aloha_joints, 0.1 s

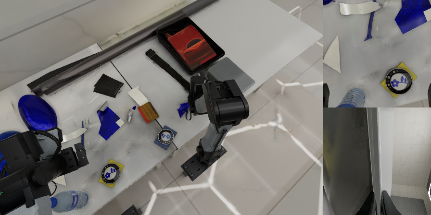R joints -29 101 24 51 59 -67, 218 -514 80, -1 -98 -22, 0 -22 98, 8. L joints -8 72 81 -75 3 7, 267 183 240, 40 -10 -91, -26 -96 0, 98. Camera 9 0 810, 35 -26 -90, -60 -80 0
[-0.141, 1.256, 1.405, -1.300, 0.049, 0.115, 1.00, -0.501, 1.755, 0.415, 0.890, 1.030, -1.176, 0.08]

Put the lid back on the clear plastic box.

[-0.143, 1.260, 1.405, -1.295, 0.048, 0.118, 1.00, -0.493, 1.826, 0.401, 1.047, 1.084, -1.159, 0.00]
